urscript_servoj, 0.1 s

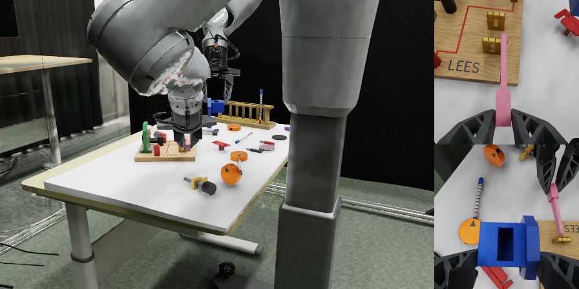R joints 14 -33 -53 -94 33 -19 50, 322 -227 160, -22 45 -86, 89 45 0, 48. L joints 50 -60 -4 -99 -61 42 19, 332 -74 64, 26 -48 -84, -84 -54 5, 11. Camera -139 736 389, 41 -85 -32, -90 -43 0
servoj([0.2521, -0.5678, -0.9330, -1.6420, 0.5708, -0.3341, 0.8773]) # right
rq_move(100) # right
servoj([0.8648, -1.0394, -0.0741, -1.7277, -1.0700, 0.7245, 0.3304]) # left
rq_move(218) # left

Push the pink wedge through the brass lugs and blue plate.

rq_move(245) # right
servoj([0.7432, -1.0470, 0.0080, -1.6722, -1.0471, 0.7473, 0.2201]) # left
rq_move(255) # left
